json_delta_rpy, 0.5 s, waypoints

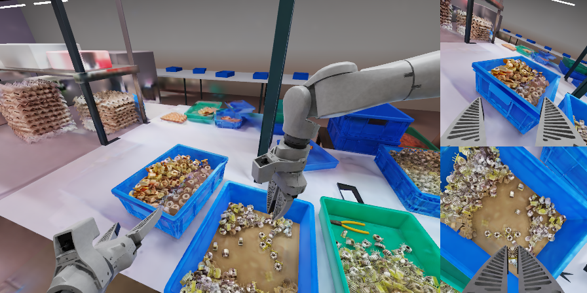R 244 -132 153, -2 7 -100, 95 30 0, 19. L 212 261 165, 92 0 -38, 13 -94 32, 119. Base. Camera -119 26 594, 87 0 -50, 0 -100 0

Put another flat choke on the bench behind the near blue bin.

{"right": {"position": {"x": 142.0, "y": -137.3, "z": -5.5}, "rotation": {"roll": 0.0, "pitch": -0.4, "yaw": -26.9}, "grip": 0.05}, "left": {"position": {"x": -0.1, "y": 0.0, "z": 0.1}}, "base": {"forward": -0.1, "left": -0.2, "turn_left": 0.0}}
